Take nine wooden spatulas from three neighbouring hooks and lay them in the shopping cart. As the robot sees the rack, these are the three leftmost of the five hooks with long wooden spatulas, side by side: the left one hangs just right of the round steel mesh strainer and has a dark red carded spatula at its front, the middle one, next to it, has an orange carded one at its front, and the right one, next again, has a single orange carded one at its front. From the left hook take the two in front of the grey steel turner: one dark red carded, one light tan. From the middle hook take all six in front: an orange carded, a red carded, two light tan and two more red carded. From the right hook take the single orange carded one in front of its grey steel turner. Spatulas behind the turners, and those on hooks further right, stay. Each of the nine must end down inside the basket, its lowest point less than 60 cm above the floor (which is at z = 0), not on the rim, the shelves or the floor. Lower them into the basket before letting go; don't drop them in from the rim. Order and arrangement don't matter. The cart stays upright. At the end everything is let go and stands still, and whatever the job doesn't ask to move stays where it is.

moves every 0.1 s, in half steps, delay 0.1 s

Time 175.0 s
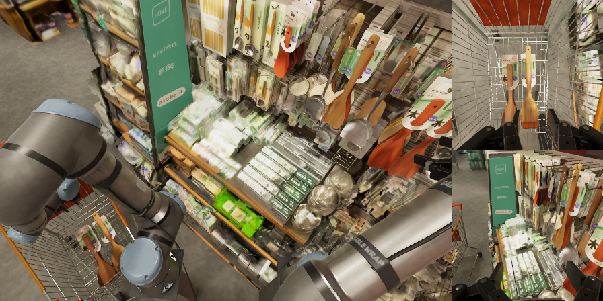C556 R608615329457553573586501551088 L340755349498600502575500566043

L516488491
L508496494
L506498498
hold
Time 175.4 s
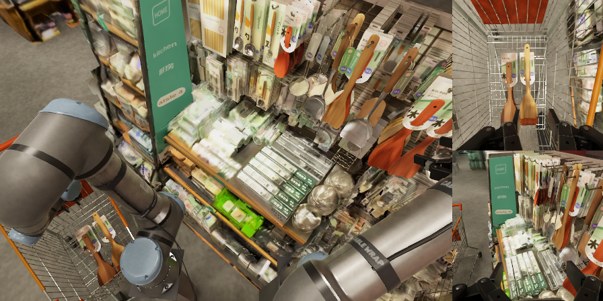C556 R608615329457553573586501551088 L343752348498600503575500566043

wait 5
L498500505501500502500
L499494522501504506500
L497486549502508510500
L500474587504516516500
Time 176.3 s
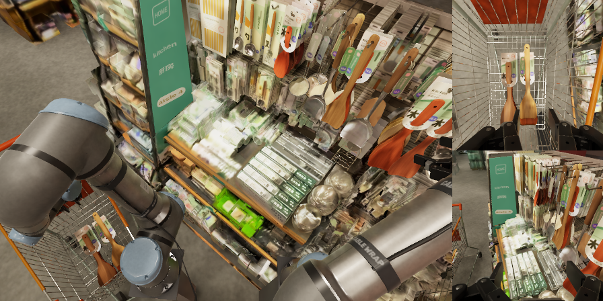C556 R608615329457553573586501551088 L343752349498600503575500566043

L506460626507522521500
L514444666510528528500
L531428706514534533500
L556410744518540538500
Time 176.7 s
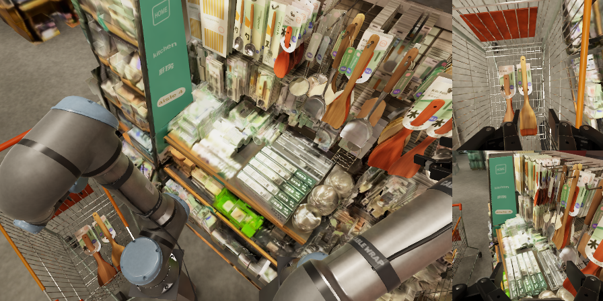C556 R608615329457553573586501551088 L343748362490599506580504560043

L551424698517532530500
L579412721522538532500
L615396745527542534500
L600414699523534527500
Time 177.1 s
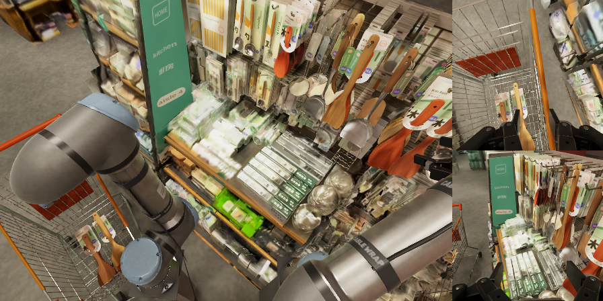C556 R608615329457553573586501551088 L349740385479597514586511549043

L645392728530540529500
L615418668524530520500
L666392701532538523500
L634416652525528518500
